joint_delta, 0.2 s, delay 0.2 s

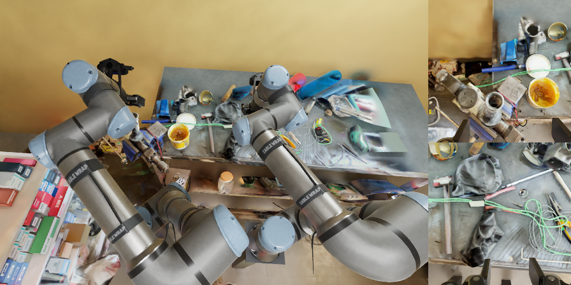R joints -59 -72 -114 -70 83 25, 449 -171 304, 28 2 -96, 9 -100 0, 45. L joints -45 -53 -111 -86 71 42, 372 309 420, 47 1 -88, 0 -100 -1, 88. Camera -167 -18 1088, 51 1 -86, 6 -100 2

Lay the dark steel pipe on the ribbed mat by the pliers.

R545278576551543519499
